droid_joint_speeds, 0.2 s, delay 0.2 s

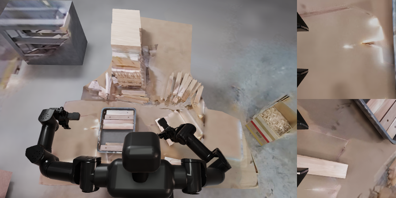R joints -8 -45 34 -126 -57 69 -16, 361 -134 95, 38 33 -87, 66 -75 0, 66. L joints -19 68 -28 -69 -17 -11 -77, 393 560 132, -1 -5 -100, -100 1 1, 64. Camera -89 -27 1428, 48 0 -88, 2 -100 1

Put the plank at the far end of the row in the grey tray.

[0.36, -0.10, -0.28, -0.11, -0.15, -0.11, -0.18, 0.39, 0.00, 0.00, 0.00, 0.00, 0.00, 0.00, 0.00, 0.40]
